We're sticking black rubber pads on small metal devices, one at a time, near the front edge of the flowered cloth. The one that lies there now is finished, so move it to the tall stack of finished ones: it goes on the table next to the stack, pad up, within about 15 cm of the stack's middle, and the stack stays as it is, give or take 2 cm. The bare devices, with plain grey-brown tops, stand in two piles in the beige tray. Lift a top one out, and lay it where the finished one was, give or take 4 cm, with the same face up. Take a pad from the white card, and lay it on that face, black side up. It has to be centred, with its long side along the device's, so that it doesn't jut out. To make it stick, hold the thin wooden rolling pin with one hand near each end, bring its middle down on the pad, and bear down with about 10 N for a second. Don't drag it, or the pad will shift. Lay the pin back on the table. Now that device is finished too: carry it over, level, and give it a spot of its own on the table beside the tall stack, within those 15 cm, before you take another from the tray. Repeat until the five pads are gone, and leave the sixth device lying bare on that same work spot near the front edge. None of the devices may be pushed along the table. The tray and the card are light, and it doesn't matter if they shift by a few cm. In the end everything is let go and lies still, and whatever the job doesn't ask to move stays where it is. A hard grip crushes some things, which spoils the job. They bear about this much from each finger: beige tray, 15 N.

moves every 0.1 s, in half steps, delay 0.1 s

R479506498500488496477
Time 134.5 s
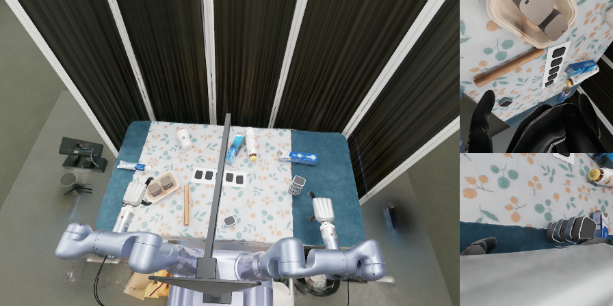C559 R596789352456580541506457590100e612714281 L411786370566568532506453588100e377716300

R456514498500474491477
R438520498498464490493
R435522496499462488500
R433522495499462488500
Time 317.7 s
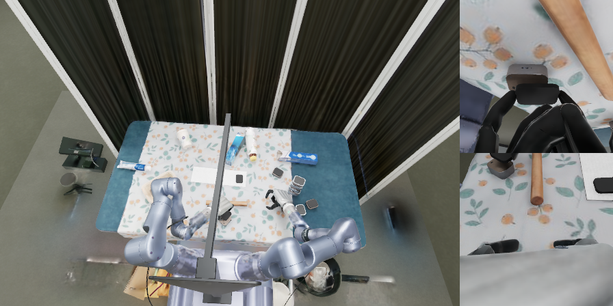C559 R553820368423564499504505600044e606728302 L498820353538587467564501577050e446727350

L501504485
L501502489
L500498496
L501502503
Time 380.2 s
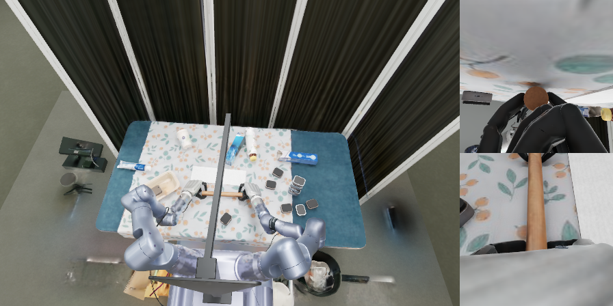C559 R517828382423564501507506600025e586752310 L472828384582557491507506600024e417733343

R502452496 L502452496
R505454476 L504454475
R509462455 L507462454
R510482436 L510482436
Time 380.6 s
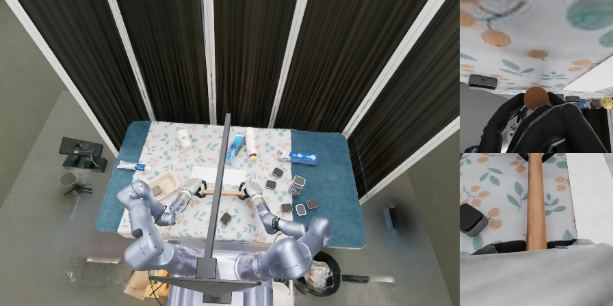C559 R518819378423564502506505600025e590748309 L473819381581557491507505600024e415728345

R510496431 L510494431500498500490
R511502429500498500490 L509502428
R510500431 L509500428
R510500431 L508500430
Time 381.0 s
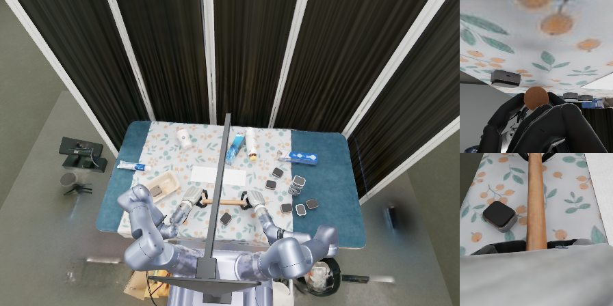C559 R520818364423564501506505600025e595748301 L475818367581558492506506600024e414733342

R509500437 L507500437
R506500461 L505500458
R506504470 L505502467
R506506470 L505504467501498498490
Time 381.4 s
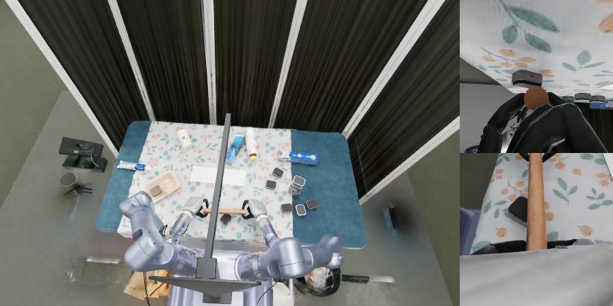C559 R521818354423564501505505600025e597749292 L476818356581558492506506600024e415740338

R507508468 L505506467e496530476
R505504485 L504502484
R504506497 L503506495
R502512501 L500512500
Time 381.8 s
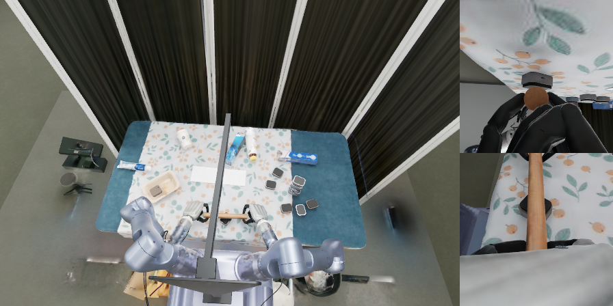C559 R522819349423564500505505600025e598749289 L477819351582557493505505600024e415744335

R502512501 L501512498
R502508501 L501508498
R502506501 L501506498
R500506500 L499506497
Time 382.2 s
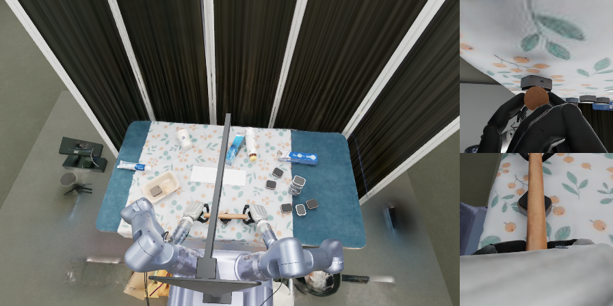C559 R522821349423564501505505600025e597750289 L477821351582557493505505600024e415745334

R501506498 L499506497
R503506499 L501506498
R502506501 L500506500
R500506500 L498506499
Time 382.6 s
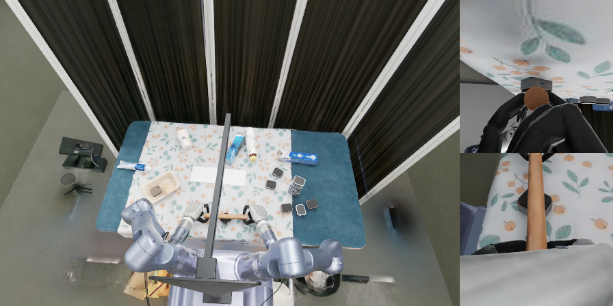C559 R522822349423564501505505600025e597750288 L477822351582557493505505600024e415746334

R500508496 L498508495
R500510491 L499510488
R502508492 L498508490
R502504496 L499504493
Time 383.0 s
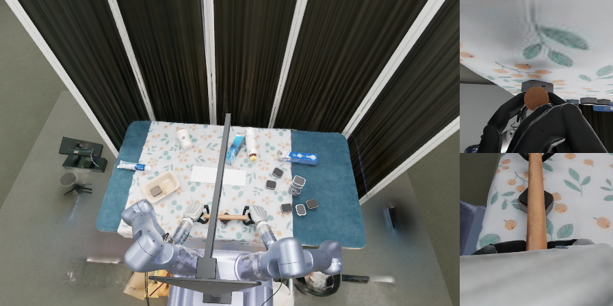C559 R522823348423564501505505600025e596751288 L477823351582557493505505600024e415747333

R502504496 L500504496
R502504496 L500504496
R502504496 L500504496
R502504496 L500504496
R502504496 L500504496
R501504498 L500504496
R501504498 L500504496
R501504498 L500504496
R501504498 L500504496
R501504498 L500504496
R501504498 L500504496
R501504498 L500504496
R501504498 L500504496
R501504498 L500504496
R501504498 L500504496
R501504498 L500504496
R501504498 L500504496
R501504498 L500504496
R501504498 L500504496
R501504498 L500504496
R501504498 L500504496
R501506498 L500504496
R501506498 L500504496
R502506496 L500504496
R502506496 L500504496
R502506496 L500504496
R502506496 L500504496
R502506496 L500504496
R502506496 L500504496
R502506496 L500504496
R502506496 L500504496
R502506496 L500504496
R502506496 L500504496
R502506496 L500504496
R502506496 L500504496
R502506496 L500504496
R502506496 L500504496
R502506496 L500504496
R502506496 L500504496
R502506496 L500504496
R502506496 L500504496
R502506496 L500504496
R502506496 L500504496
R501500503 L499500502
R502494510 L500494509
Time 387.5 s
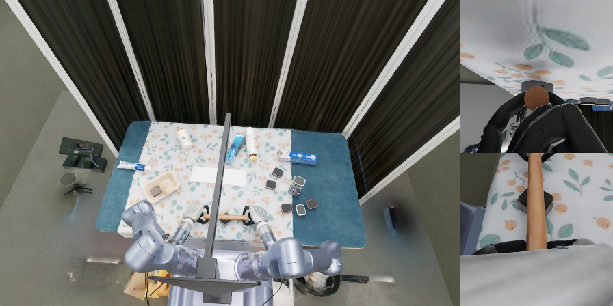C559 R522823348423564501506505600024e596751288 L477823350582557493505505600024e415747333

R502486510 L500486509
R503476508 L501476507
R503476526 L501474525
R503478544 L501478543
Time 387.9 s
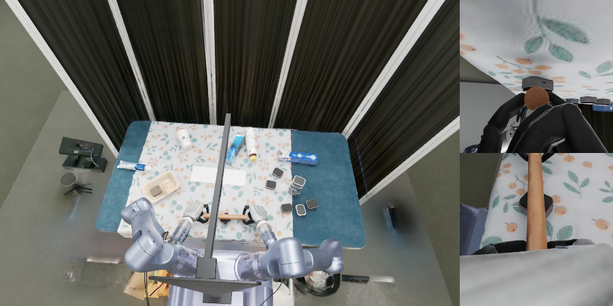C559 R521821349423564500506507600024e597749290 L477821351582557492505507600024e415744335

R504484563 L503486560
R504492572 L503492569
R504500572 L503502571
R504506563 L503508562
